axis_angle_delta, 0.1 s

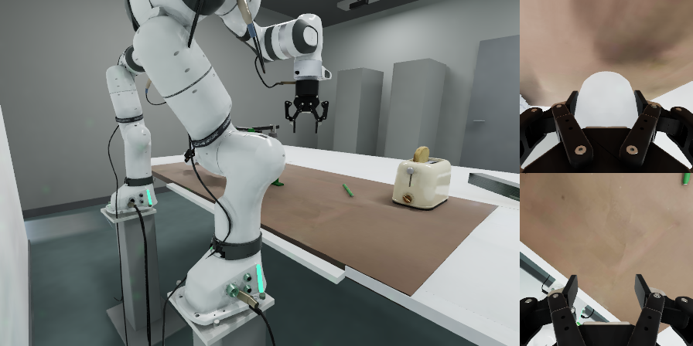R 343 -315 272, 0 0 -100, 71 -71 0, 69. L 325 550 60, -24 67 -70, -95 -32 1, 70. Camera -346 -914 327, 62 75 -22, 77 -64 0

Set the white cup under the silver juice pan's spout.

right position: 0.0 0.0 0.0; gripper: 6.9
left position: -1.6 -4.5 0.8; rotation: 0.05 -0.17 -0.98 10.0; gripper: 7.1
